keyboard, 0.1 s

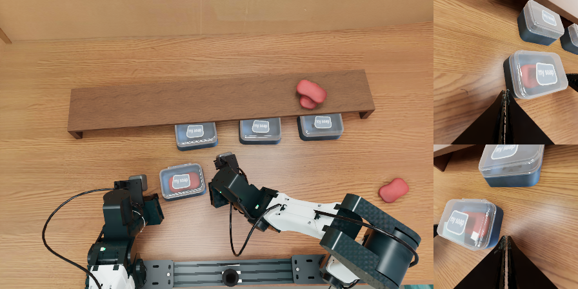R -9 871 216, -47 75 46, 88 32 36, 0. L -176 864 171, 25 73 63, 94 -34 3, 0. Camera 903, -1 94 35, 100 1 0

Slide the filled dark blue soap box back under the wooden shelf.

-
